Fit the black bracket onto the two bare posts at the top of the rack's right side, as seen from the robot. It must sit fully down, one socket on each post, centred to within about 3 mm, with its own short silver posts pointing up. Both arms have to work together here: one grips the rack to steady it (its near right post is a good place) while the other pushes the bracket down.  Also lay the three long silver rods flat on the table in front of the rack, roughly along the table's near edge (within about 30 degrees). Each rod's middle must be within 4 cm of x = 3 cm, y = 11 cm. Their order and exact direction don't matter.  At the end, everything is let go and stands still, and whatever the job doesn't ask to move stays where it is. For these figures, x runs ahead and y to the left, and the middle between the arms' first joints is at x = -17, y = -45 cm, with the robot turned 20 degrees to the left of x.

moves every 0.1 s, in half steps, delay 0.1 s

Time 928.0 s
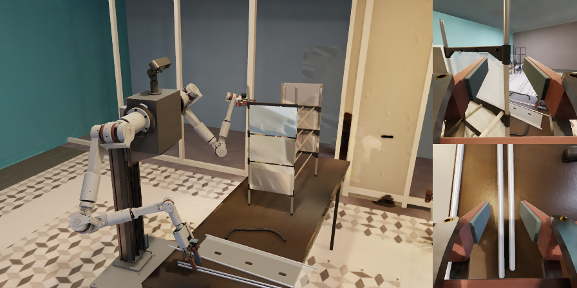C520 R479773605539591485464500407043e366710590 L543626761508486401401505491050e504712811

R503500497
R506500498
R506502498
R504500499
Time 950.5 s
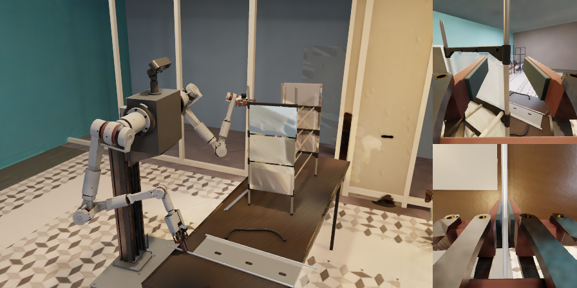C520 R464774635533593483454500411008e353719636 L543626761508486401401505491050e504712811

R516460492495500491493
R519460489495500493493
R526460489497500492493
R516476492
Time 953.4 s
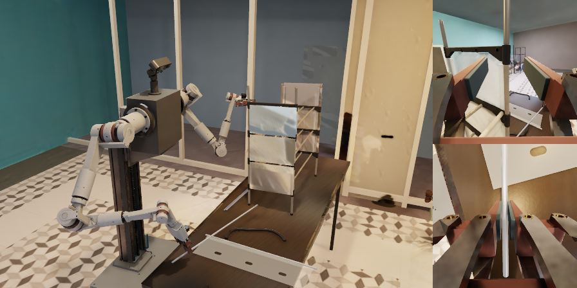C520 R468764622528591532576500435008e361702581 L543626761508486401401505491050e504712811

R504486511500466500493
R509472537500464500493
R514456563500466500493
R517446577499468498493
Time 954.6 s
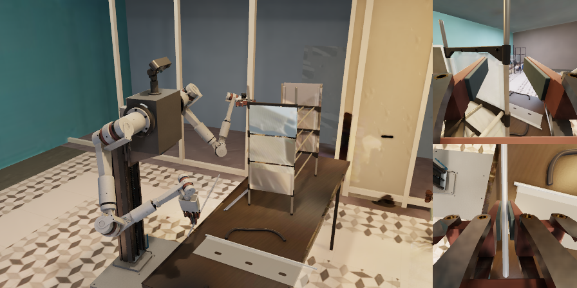C520 R474744650511591541597499476008e395710585 L543626761508486401401505491050e504712811

hold
R508504510501502502493e507504506
R530514536505506502493e526514525
R558526570510512503493e548524549
R579534605511514507493e571530572
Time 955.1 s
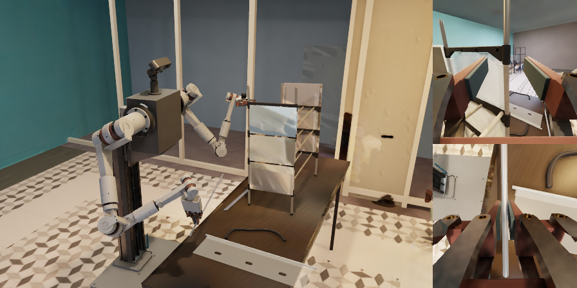C520 R478747655511590543596502472008e399712589 L543626761508486401401505491050e504712811

R592540641512514509493e593530596
R596542669509514507493e599524613
R591540697507512506493e603514631
R581534709502510506493e601502638
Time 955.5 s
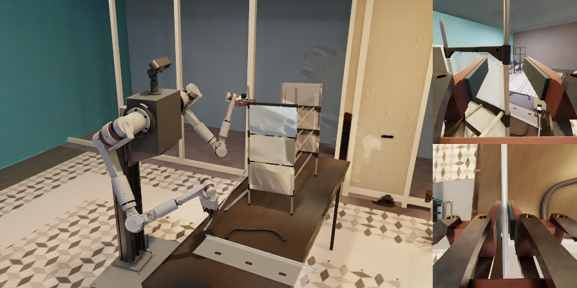C520 R498756686511588547591509461008e417717610 L543626761508486401401505491050e504712811

R567528712499508503493e597488643
R552516713495504498493e586476643
R536508698492500495493e574466637
R525498672490500491493e555462622
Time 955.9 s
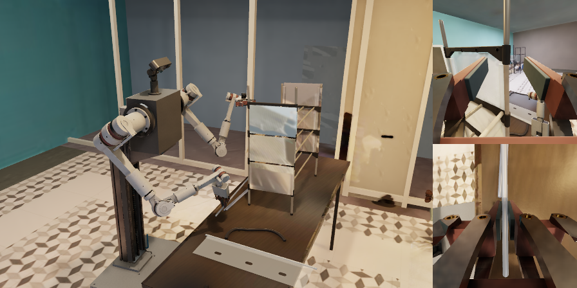C520 R512763729514589544589509455008e436715638 L543626761508486401401505491050e504712811

R514492638492500490493e538464599
R508490604495498491493e527470575
R505494560496498495493e514482544
R500496523e504492518
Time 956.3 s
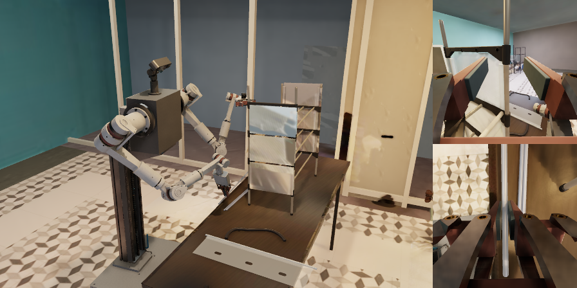C520 R515761756519590540589501455008e444708658 L543626761508486401401505491050e504712811

R499498504
hold
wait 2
R503508501502502499493
R504516505502506499493
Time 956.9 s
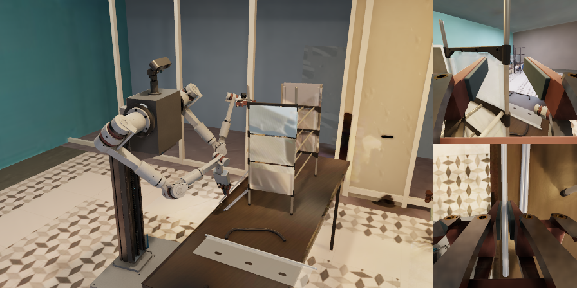C520 R516761757520590539589500455008e445707660 L543626761508486401401505491050e504712811

R504520505499506498493
R502522506500506500493
R503520508502506499493
R503518508502506499493
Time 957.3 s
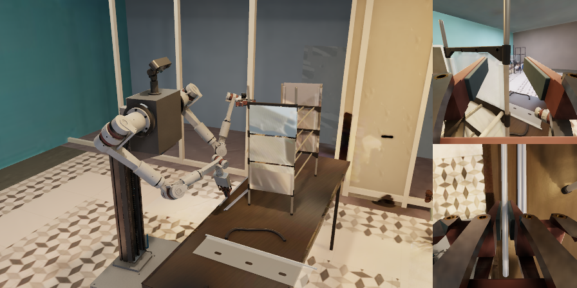C520 R517766758523589539587500450008e443708660 L543626761508486401401505491050e504712811

R502520506502506499493
R502520506500506500493
R499518504498502501493
R499516503496500501493
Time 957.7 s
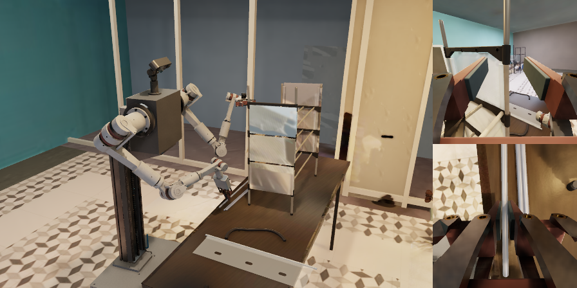C520 R518770759524589538585500447008e442709662 L543626761508486401401505491050e504712811

R500516500495500504493
R500516500495500504493
R500514500495500504493
R500514500495500504493
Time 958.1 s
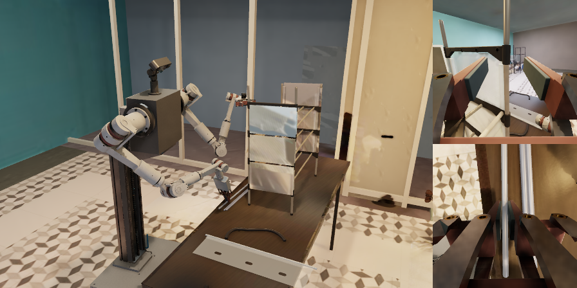C520 R517773759523591536584500446008e442708664 L543626761508486401401505491050e504712811

R501508502496500501514
R499500503498500501513
R499500498500500500510
hold
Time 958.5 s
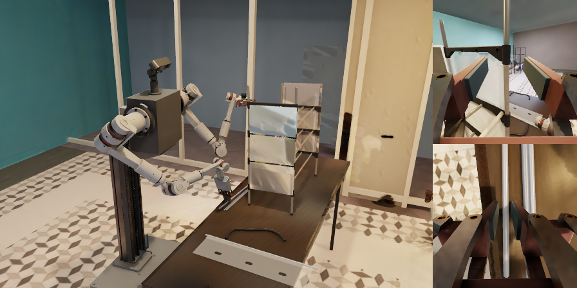C520 R517774760521592533585500447019e444706666 L543626761508486401401505491050e504712811

hold
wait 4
R500494500
R500488500
R497476497
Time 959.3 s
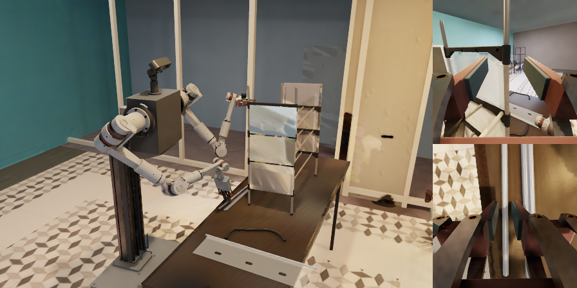C520 R517774759521592533585500447019e443707666 L543626761508486401401505491050e504712811

R495466493e497502497
R487450477
R479434465
R476436458
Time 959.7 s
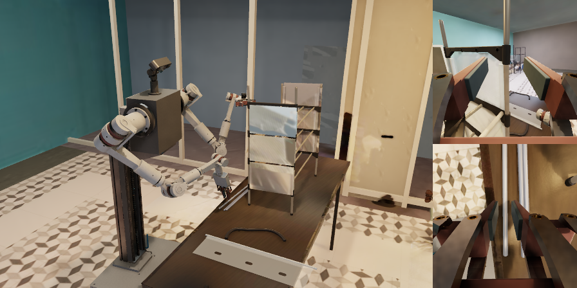C520 R515765756521592533585499447019e443708663 L543626761508486401401505491050e504712811

R472442453
R484468474
R497492492e507498489
Re506496493
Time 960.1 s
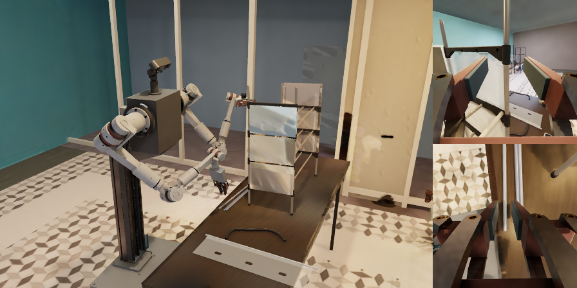C520 R511756749521592533585500447019e442710657 L543626761508486401401505491050e504712811

hold
hold
hold
hold
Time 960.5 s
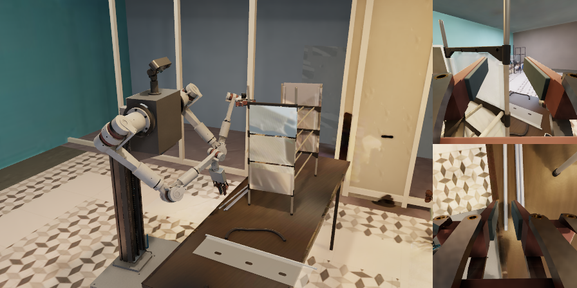C520 R510756749521592533585500447019e443710657 L543626761508486401401505491050e504712811

hold
hold
hold
hold
